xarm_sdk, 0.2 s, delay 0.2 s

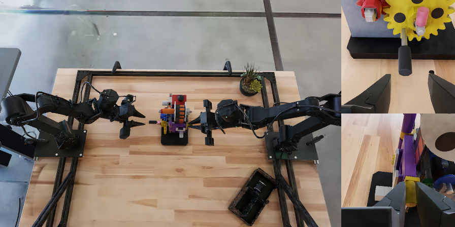R 45 -62 143, 6 87 -49, 99 2 15, 8. L 94 144 73, -1 -87 -50, -100 1 0, 29. Camera -300 14 1030, 41 1 -91, 1 -100 0
right.set_servo_cartesian([45.4, -61.7, 142.9, 163.0, -59.0, 105.6])
right.set_gripper_position(86)
left.set_servo_cartesian([93.9, 143.7, 72.5, 179.7, -60.0, -90.1])
left.set_gripper_position(309)

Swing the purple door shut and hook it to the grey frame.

right.set_servo_cartesian([56.7, -61.3, 141.6, 199.2, -59.0, 74.3])
right.set_gripper_position(0)
left.set_servo_cartesian([94.1, 143.6, 72.4, 179.8, -60.0, -90.1])
left.set_gripper_position(317)
